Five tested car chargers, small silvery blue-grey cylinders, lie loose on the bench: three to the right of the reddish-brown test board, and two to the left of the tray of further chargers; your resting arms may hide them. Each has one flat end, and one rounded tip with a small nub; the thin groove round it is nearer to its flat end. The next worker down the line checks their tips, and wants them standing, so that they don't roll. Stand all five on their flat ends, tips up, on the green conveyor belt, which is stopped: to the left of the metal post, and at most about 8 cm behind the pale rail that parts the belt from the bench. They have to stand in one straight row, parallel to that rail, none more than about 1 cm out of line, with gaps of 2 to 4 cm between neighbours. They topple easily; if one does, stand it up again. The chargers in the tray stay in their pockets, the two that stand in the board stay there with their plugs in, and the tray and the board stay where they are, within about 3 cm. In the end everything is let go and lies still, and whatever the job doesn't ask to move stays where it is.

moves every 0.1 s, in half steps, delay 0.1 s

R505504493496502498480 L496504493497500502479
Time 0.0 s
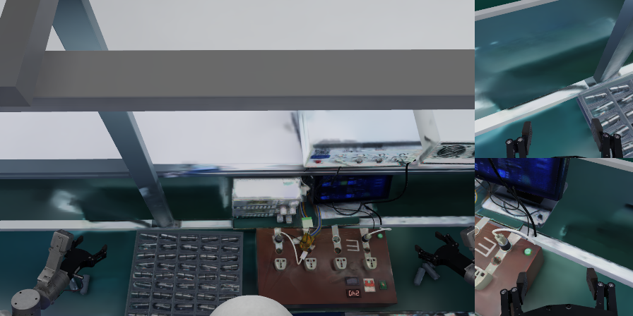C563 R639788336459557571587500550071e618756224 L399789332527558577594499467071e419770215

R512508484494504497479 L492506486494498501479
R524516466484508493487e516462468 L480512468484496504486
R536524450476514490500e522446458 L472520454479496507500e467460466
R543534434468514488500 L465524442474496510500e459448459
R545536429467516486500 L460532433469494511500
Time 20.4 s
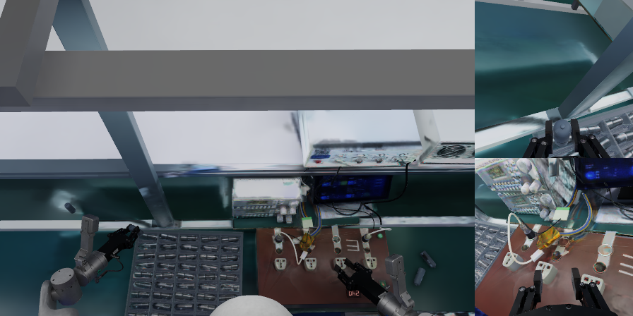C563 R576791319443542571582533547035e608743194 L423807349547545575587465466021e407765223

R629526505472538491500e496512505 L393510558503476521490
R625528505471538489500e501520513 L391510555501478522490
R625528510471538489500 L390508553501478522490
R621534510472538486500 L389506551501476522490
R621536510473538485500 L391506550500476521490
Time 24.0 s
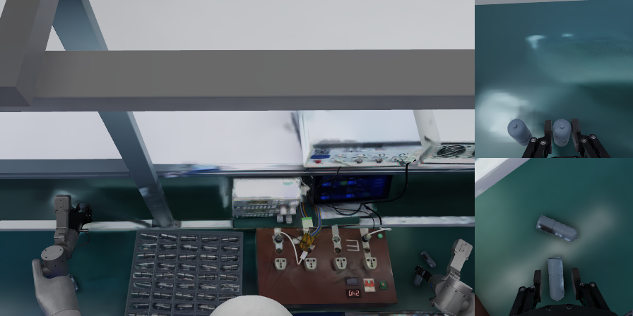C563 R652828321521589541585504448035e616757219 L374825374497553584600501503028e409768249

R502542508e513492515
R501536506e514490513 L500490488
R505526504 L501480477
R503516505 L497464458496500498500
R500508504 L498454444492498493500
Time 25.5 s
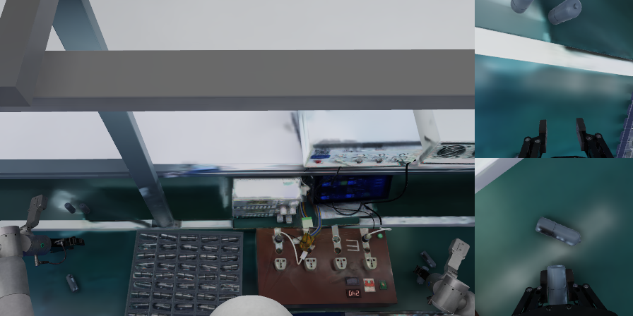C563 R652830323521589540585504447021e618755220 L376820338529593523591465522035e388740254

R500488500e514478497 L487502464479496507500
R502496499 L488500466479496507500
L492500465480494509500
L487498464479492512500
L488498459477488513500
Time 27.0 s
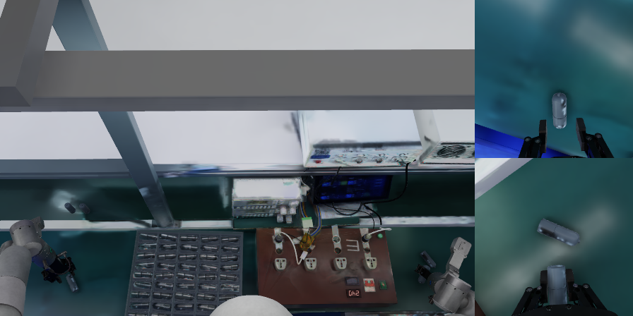C563 R652828323521589540585504448021e621751220 L370825315506598484584504554035e385720262

hold
L501512497
L501522497
L500536496
L500546496
L501540497
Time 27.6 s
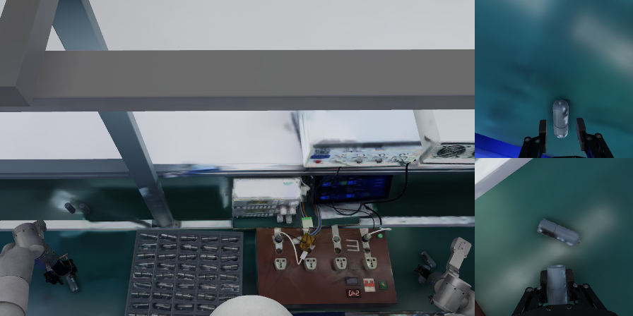C563 R652828323521589541585504448021e621751220 L370830315506598483584504554035e385722264

L501530497
L500518500
L500510500
L501504502502502499474
L501502502502502499473
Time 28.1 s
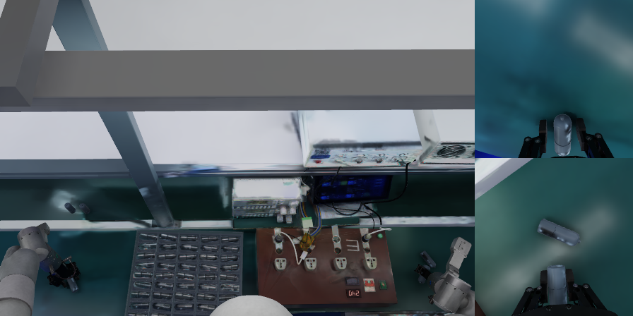C563 R652828323521589541585504448021e621751220 L370836314506598483584504554031e387725266

L500500500500500500482
L500500500500500500488
L500490500500500500488
L500480500500500500488
L499466503
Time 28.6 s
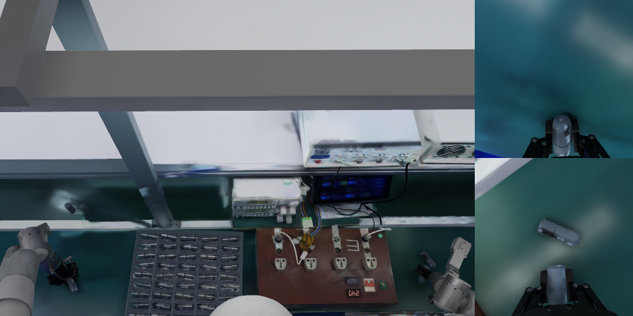C563 R652828323521589541585504448021e621751220 L370836314506598483584504554021e387725266

L500456504
L500464504
L500476504
L502488503
L502494503
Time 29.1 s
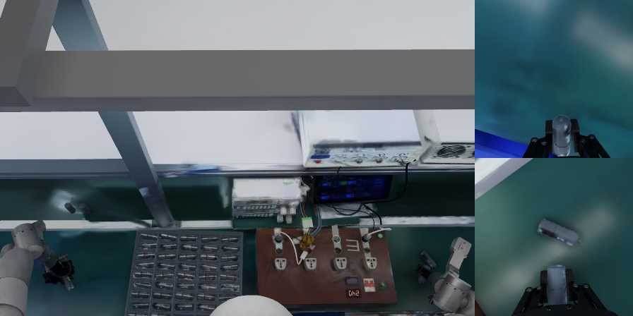C563 R652828323521589541585504448021e621751220 L370828314506598483584504554021e385721262

L501496502
hold
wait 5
R497484499503498501490 L501492502
R495470498504496502490 L502482503503500501490
R473444492509488508490 L503476526513502507490
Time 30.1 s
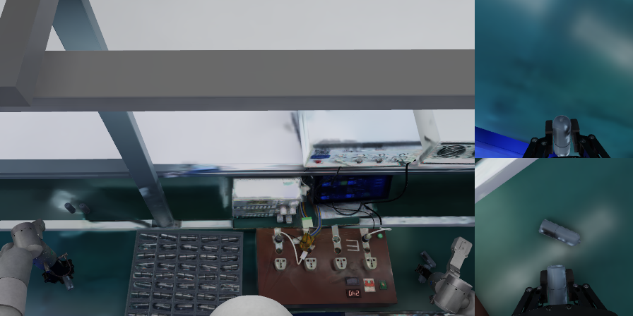C563 R652827323521589541585504448021e621750219 L370827314506598483584504554021e385721262

R451422491515482514490 L504472544520502512490
R425418481520474519490 L514482566528504517490
R407420477522470522490e487450429 L516494581535506522490
R396430471518470524490e487450436 L525500585540508521490
R392434476517470522490 L526502579541508520490
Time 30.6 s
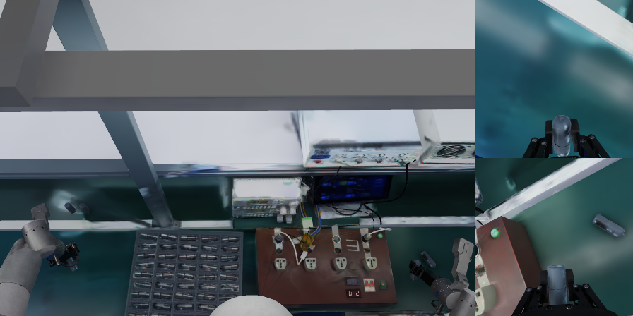C563 R633805322495581559592527471021e619742206 L372822331491599508585504552021e383718256

R388438481516472525490 L528500574542510522490
R384440485517474530490 L528500569542510522490
R380442492515476531490 L527496565544512521490
R381444496513478532490e498486488 L528496562544514521490
R376446501512480534490e502490496 L531496556546514520490
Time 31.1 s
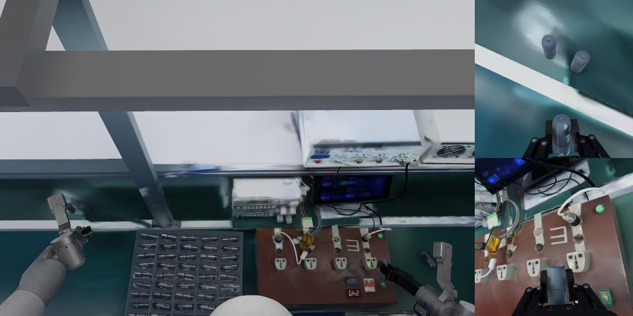C563 R602788319460564565585553500021e615737198 L377819352473582550589502546021e383720255

R373450503512480533490 L532496553548514519490
R370450509512482534490 L530496545547514517490
R367448517512484534490 L527496544547514517490
R368452522511486535490 L523496540545514518490
R366452527512488534490 L523500537545514518490
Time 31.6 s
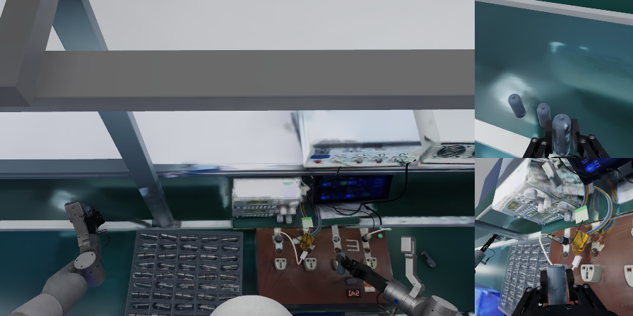C563 R568775321433540562562576518021e616740201 L383814367469544584594499535021e386729260

R366456535512490533490 L516510528537512513490
R365458537511490531490 L512522521529510511490
R371462543512492525490 L506536510516504507490
R376464549511492524490 L505552502
R399470545511494519490 L502546499
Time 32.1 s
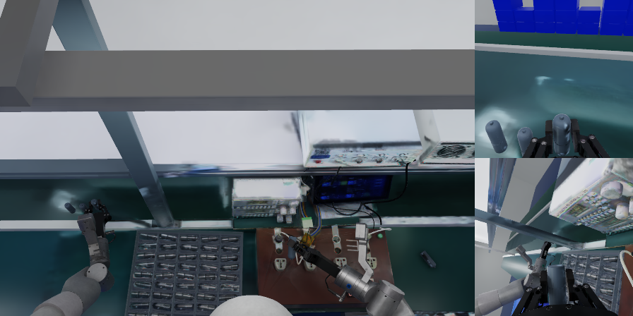C563 R534767330421515559538588528021e617752215 L386817374472517595596500528021e393743267

R421476543510498513490 L501536497
R448486530505500509490 L503522498e512524493
R468488520503500505490 L503516498e508518491
R486496512 L501510497
R496496505 L502506499
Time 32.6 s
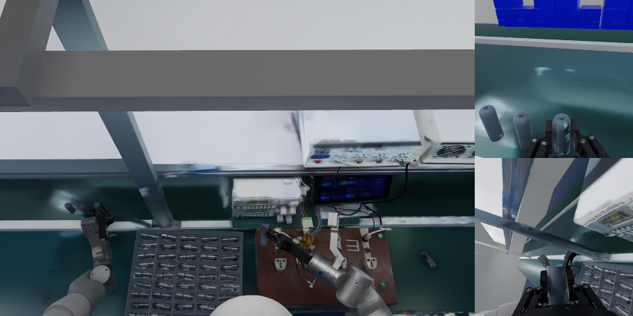C563 R519764337419506558530590532021e612764228 L386823374472517594596500528021e397749267

hold
L503504498
L503504498
L503502498
hold
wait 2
